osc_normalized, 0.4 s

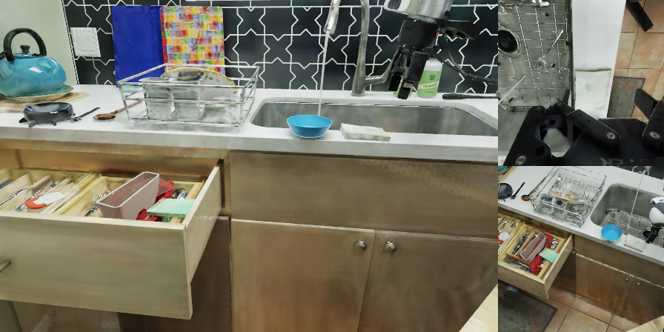R 457 -79 104, 13 10 -99, -68 73 -2, 89. Camera 40 709 271, 71 -58 -39, -63 -78 0

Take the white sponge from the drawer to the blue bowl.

[0.000, 0.000, 0.002, 0.000, 0.000, 0.000, -0.99]
